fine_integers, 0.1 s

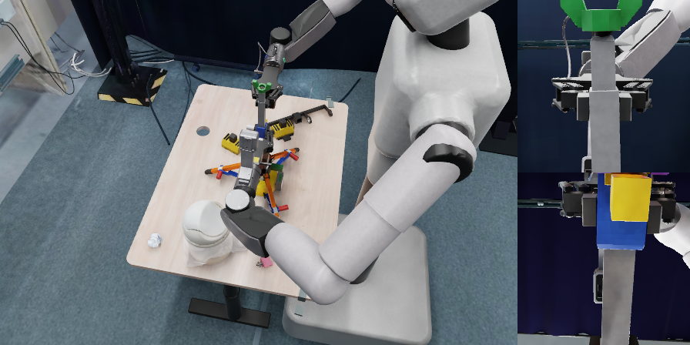R 357 -85 364, 2 100 3, -100 2 -1, 18. L 357 -78 266, -1 -100 0, -100 1 -1, 26. Camera 214 696 1121, 11 -59 -80, -98 -19 0
35669,-8518,36394,-11817,11933,12032,1785,35666,-7756,26646,11939,-12176,12049,2594

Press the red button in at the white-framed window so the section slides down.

35655,-8520,36241,-11823,11976,12003,412,35646,-7770,26644,11941,-12190,12062,1592
